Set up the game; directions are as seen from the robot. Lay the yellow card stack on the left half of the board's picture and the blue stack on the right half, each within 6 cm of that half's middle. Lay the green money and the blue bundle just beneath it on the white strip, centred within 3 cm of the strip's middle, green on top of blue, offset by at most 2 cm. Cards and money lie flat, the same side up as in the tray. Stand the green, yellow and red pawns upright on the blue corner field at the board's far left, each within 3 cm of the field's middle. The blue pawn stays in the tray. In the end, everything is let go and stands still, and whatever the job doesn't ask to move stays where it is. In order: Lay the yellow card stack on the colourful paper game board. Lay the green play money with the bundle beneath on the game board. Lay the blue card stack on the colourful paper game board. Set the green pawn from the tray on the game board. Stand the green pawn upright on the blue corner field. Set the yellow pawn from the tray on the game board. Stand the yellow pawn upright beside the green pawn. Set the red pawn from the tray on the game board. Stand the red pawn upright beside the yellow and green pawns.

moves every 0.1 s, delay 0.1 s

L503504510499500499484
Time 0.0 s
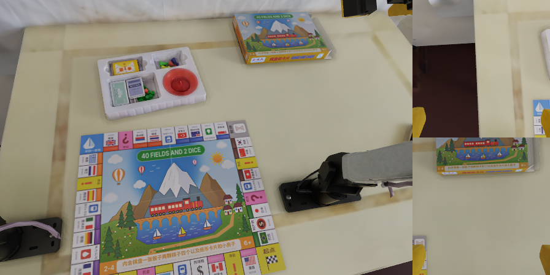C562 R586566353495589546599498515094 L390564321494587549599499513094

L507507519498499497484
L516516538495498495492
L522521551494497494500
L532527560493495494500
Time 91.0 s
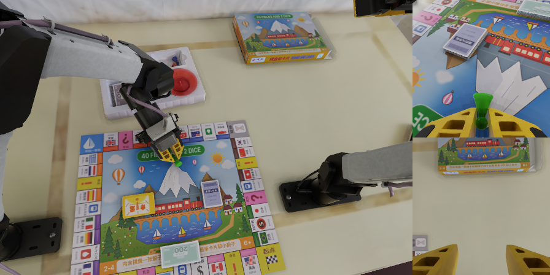C562 R585566352495589546599498515038 L495631297552553433419506442008

L501491502503500498500
L501491502503501498500
L502491502503501498500
L502492503503500498500
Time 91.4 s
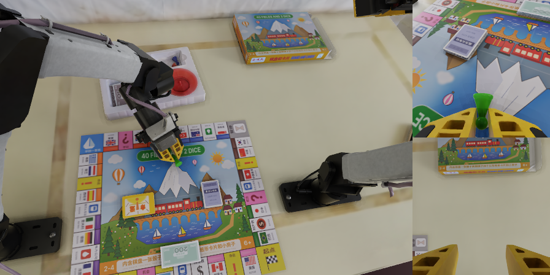C562 R585566352495589546599498515038 L495631297552554433419506442008

L502494502
L501496502
hold
hold
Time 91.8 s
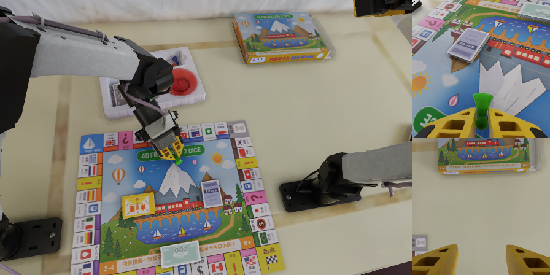C562 R585566352495589546599498515038 L495628297553554435419508442008

hold
L499493503499497502500
L497485505498493504500
L491477509494485510500
L485473512489479516500
L478480512482472522500
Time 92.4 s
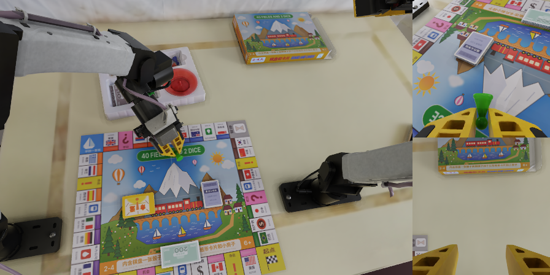C562 R585566352495589546599498515038 L495623299555556438423505437008

L475490513478468526500
L473499511475466527500
L473503510474464528500
L474504510474464527500
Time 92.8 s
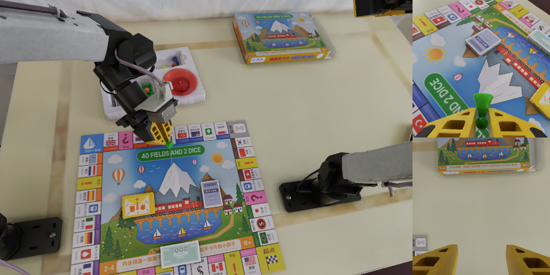C562 R585566352495589546599498515038 L488618303560558445448477418008

L475504511474463526500
L474504511473463525500
L474504510473462524500
L474504509473462523500
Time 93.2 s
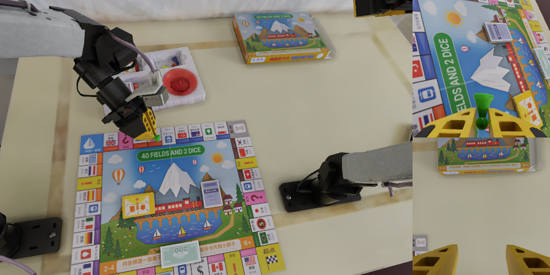C562 R585566352495589546599498515038 L481618306564561453488448415008

L474504507473462522500
L474505507473461521500
L474505507473461520500
L474505506472461519500
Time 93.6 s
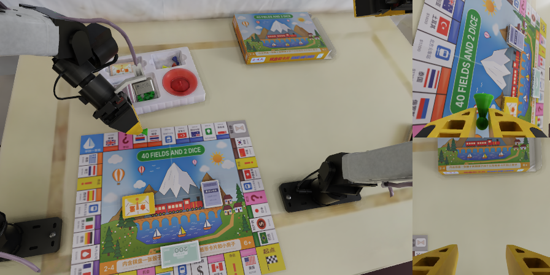C562 R585566352495589546599498515038 L473618309566565463529432433008

L474504505472460519500
L474505504472460518500
L474504504472460517500
L474505504472459515500
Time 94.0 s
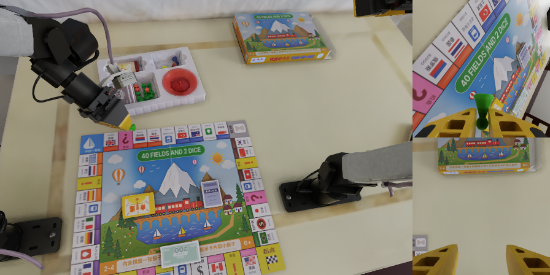C562 R585566352495589546599498515038 L466618311567569473561427469008

L475505503472459515500
L475504501472459514500
L475504501472459513500
L474504501472458512500
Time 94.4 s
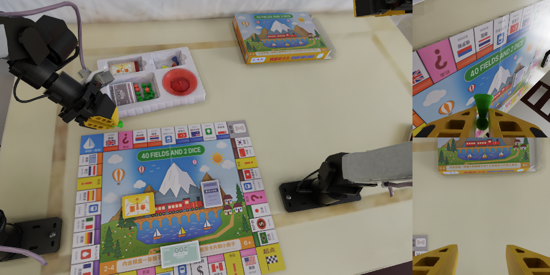C562 R585566352495589546599498515038 L459617312567572482574434514008

L474505501472458511500
L475505500472457510500
L475506499472457509500
L475508498471457509500
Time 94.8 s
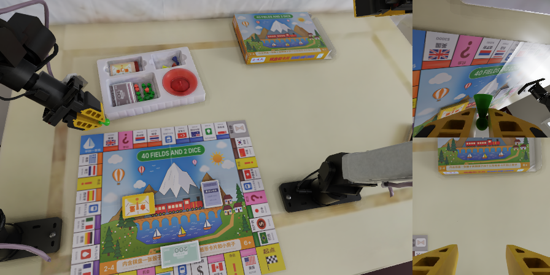C562 R585566352495589546599498515038 L453616312566575491567447552008

L475511499471457508500
L477516498472460507500
L478519497473462507500
L485522496477469506500
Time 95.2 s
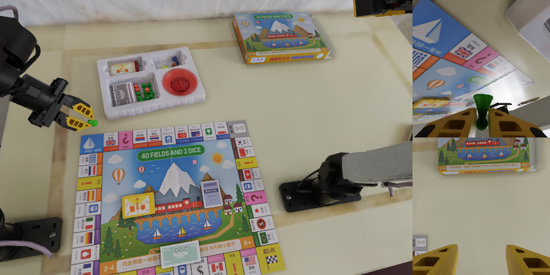C562 R585566352495589546599498515038 L446618313562578499537471588008

L490523495482475505500
L498524495487484503500
L503525494491490502500
L502520494493494502500
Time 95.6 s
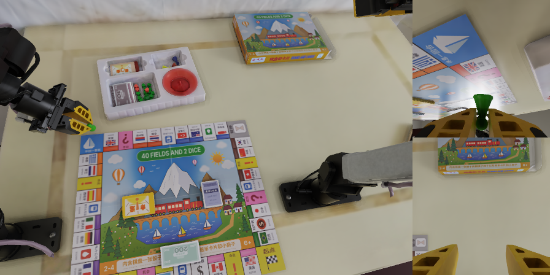C562 R585566352495589546599498515038 L445623313560580503517484597008

L500516491493496502500
L498512493494497502500
L498511494495498502500
L498510495495499502500
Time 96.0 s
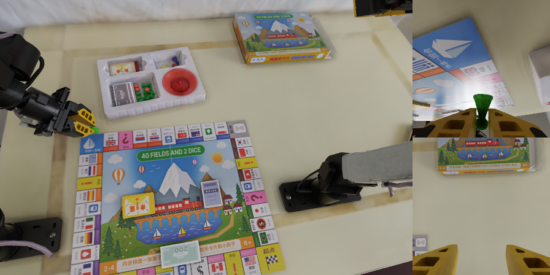C562 R585566352495589546599498515038 L446625313560580503514486598008

L498510495496499502500
L498509496496500502500
L498507496497500501500
L499504498
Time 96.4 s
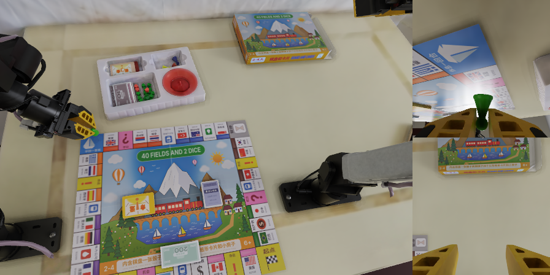C562 R585566352495589546599498515038 L445627312559581502513488598008

hold
hold
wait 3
L500504498498500501500
L500508496496500501500
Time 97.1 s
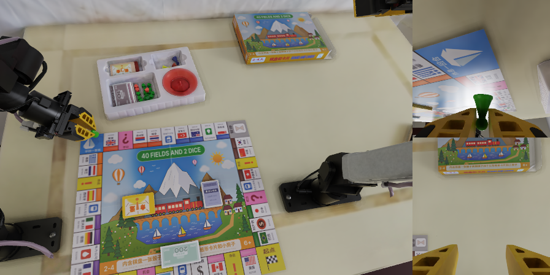C562 R585566352495589546599498515038 L445628311559581501513490599008

L500508496496500501500
L500508496496500501500
L501507497496500501500
L501507496496500501500
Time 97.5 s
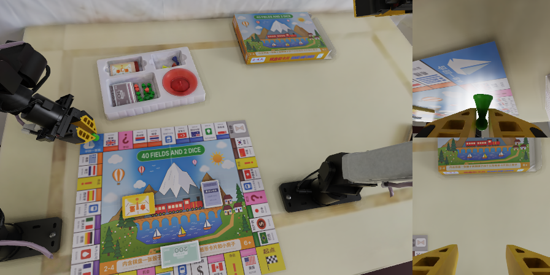C562 R585566352495589546599498515038 L445630310558581497513494599008

L501507496496500501500
L500507497497500501500
L500507497496500501500
L500506497497500500500
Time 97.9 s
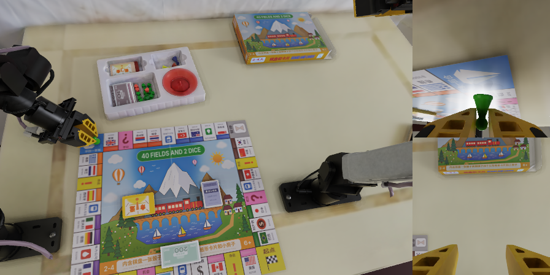C562 R585566352495589546599498515038 L445633309557582493513499599008

L501503499
hold
hold
hold
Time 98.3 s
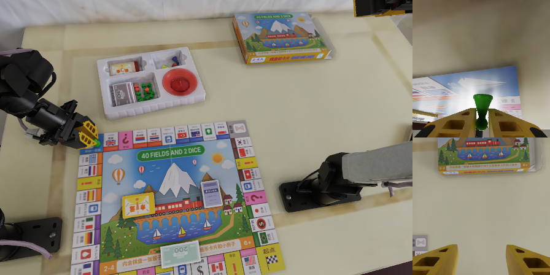C562 R585566352495589546599498515038 L445634309557582492513501599008

L501500500500500500514
L501500500500500500506
hold
hold
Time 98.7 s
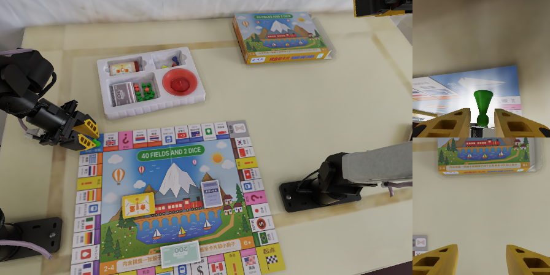C562 R585566352495589546599498515038 L445634309557582491513501599018

hold
hold
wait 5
L495488502501500500512
L490476503502500500512
